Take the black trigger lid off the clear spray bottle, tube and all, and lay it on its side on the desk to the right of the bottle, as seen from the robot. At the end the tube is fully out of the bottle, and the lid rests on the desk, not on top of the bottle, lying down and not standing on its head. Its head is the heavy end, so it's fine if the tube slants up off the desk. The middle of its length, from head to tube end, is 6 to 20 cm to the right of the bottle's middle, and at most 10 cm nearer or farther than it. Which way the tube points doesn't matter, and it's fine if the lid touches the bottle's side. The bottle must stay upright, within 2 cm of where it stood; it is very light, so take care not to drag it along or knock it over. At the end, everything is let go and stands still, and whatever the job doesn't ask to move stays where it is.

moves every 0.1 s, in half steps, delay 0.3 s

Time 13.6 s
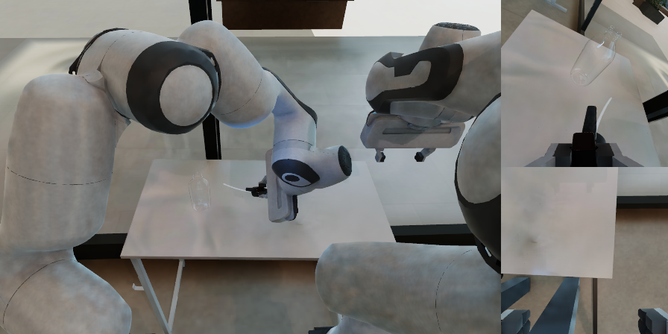C544 R586625385499600497600501504078e559534277 L511673406438570535496452588015e469553345

L507538520508494508500
L505530518506496506500e532534504
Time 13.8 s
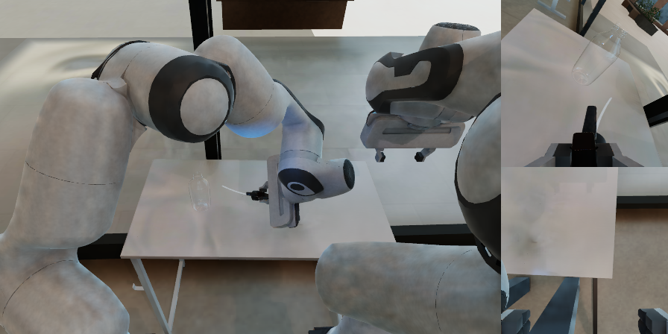C544 R586625385499600497600501504078e559534277 L511679406434565537495448585015e473558347

L503528516504496504500e528528500
L503526514
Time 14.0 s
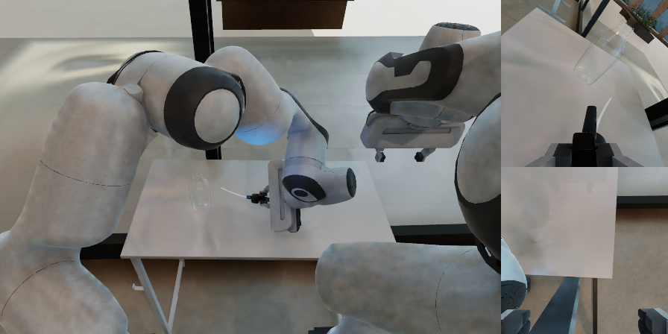C544 R586625385499600497600501504078e559534277 L512682407431562537496446584015e476562348

L507528510
L508530508
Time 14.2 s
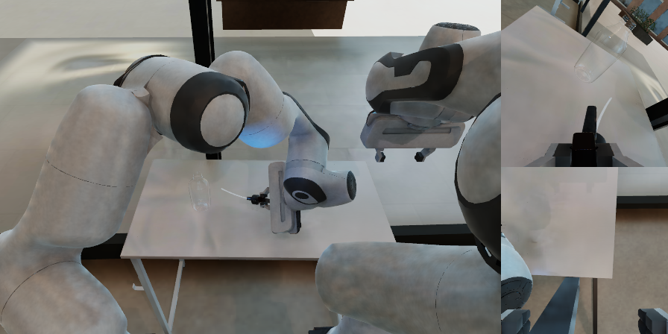C544 R586625385499600497600501504078e559534277 L512684407430561537496445583015e477564349

L506532508
L505530510
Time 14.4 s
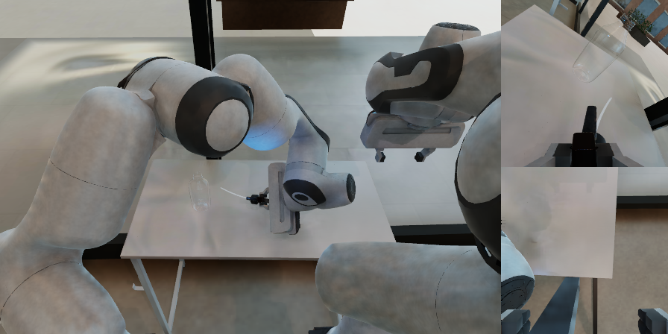C544 R586625385499600497600501504078e559534277 L512685408430560538497444583015e479564348

L505526510e522522499
L505520510e520518497
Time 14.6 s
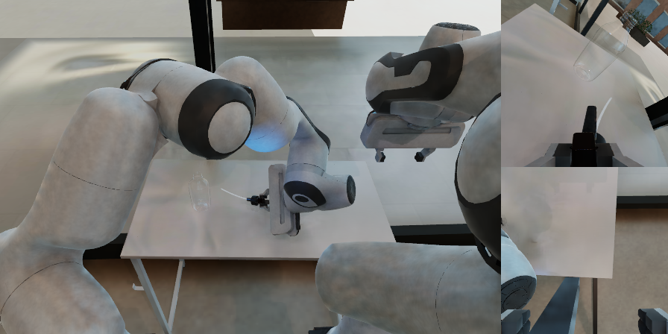C544 R586625385499600497600501504078e559534277 L512686408430560538497444583015e479565348

L506514508
L508512506
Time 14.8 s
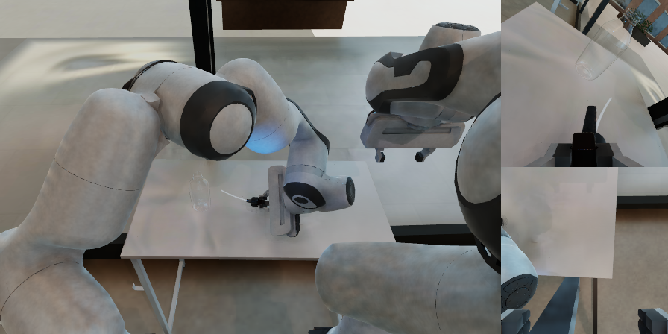C544 R586625385499600497600501504078e559534277 L512688408430560538497444583015e480566349

L506512504498494500500
L506512506498494498500
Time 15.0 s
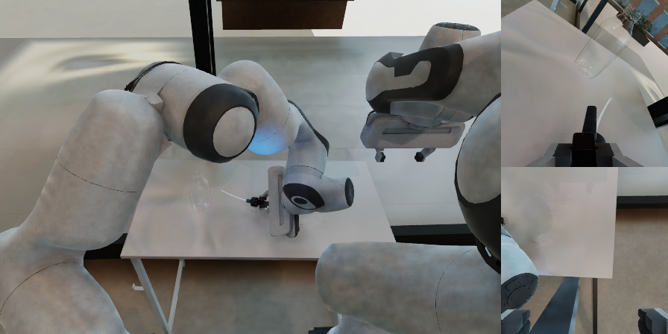C544 R586625385499600497600501504078e559534277 L511688408430560539497443582015e480566348

L504512504498494500500
L504510502
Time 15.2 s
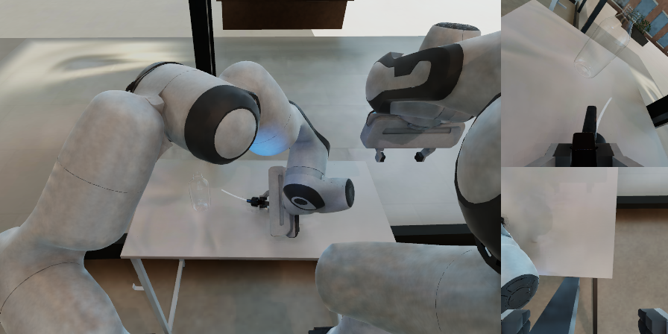C544 R586625385499600497600501504078e559534277 L512688408430559539498443582015e481567348

L502506500
hold
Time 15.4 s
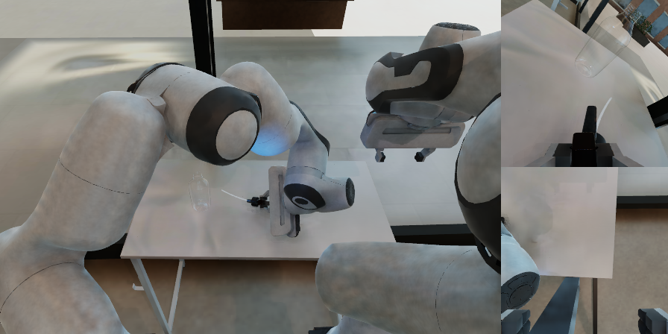C544 R586625385499600497600501504078e559534277 L512689409429560538496443582015e481567348

hold
hold
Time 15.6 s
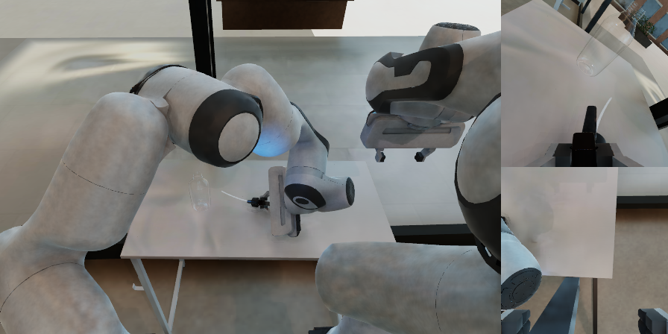C544 R586625385499600497600501504078e559534277 L512690409429560537495443582015e482568348

hold
hold
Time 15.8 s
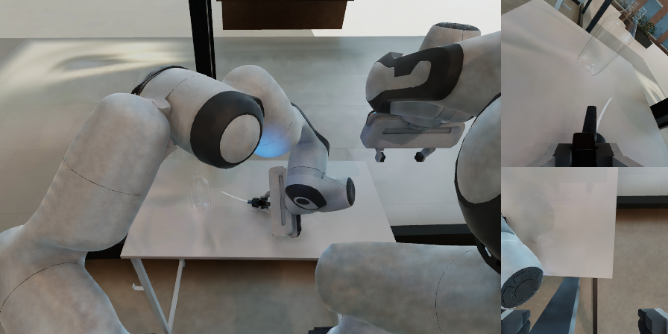C544 R586625385499600497600501504078e559534277 L513690409429560537495443582015e482569348

hold
hold
hold
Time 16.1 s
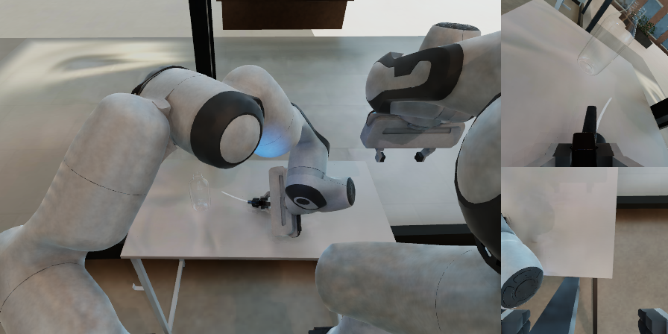C544 R586625385499600497600501504078e559534277 L513690409429560537495443582015e482569348

L498498500500500500540
L500498500500500500540
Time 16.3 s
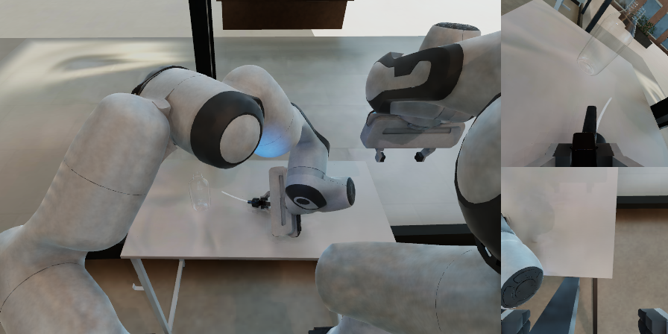C544 R586625385499600497600501504078e559534277 L513690409429560537495444582015e482569348

L500498500500500500540
L500498500500500500529
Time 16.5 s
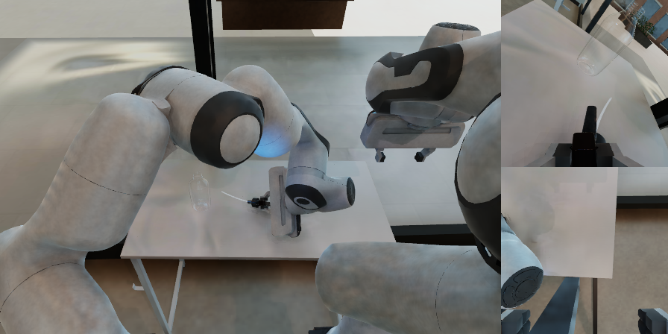C544 R586625385499600497600501504078e559534277 L512690409429560537495444583021e482569348

L500498500500500498516
L500498500500500498506
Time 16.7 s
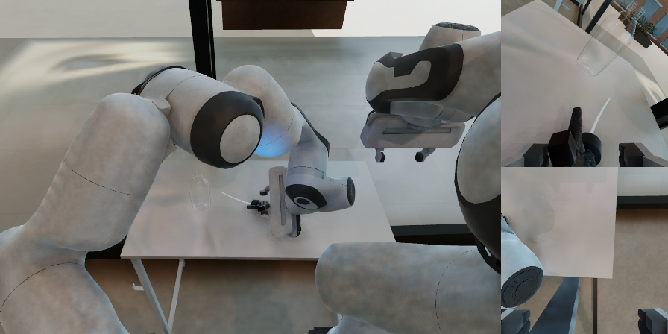C544 R586625385499600497600501504078e559534277 L512690409429560537495444583056e482569348

hold
hold
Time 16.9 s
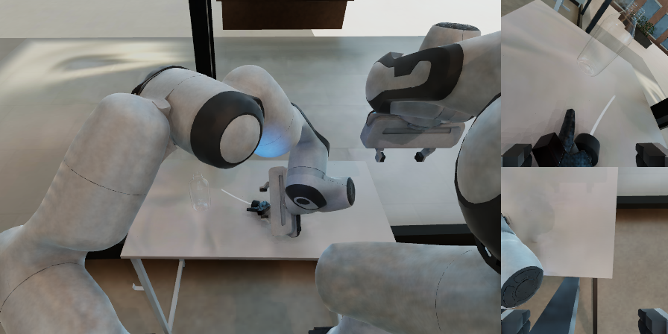C544 R586625385499600497600501504078e559534277 L512690409429560537495444583075e482569348

hold
L489498487
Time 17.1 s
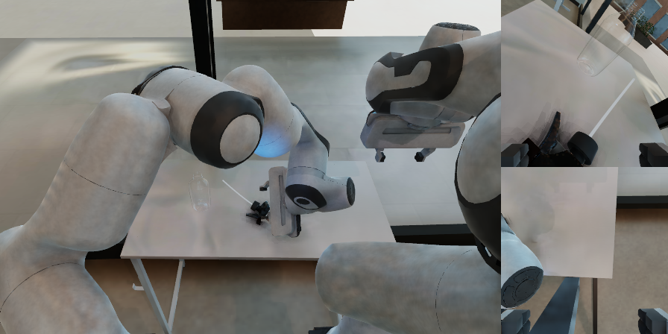C544 R586625385499600497600501504078e559534277 L512690409429560537495444583077e482569348

L479498475
L496460464
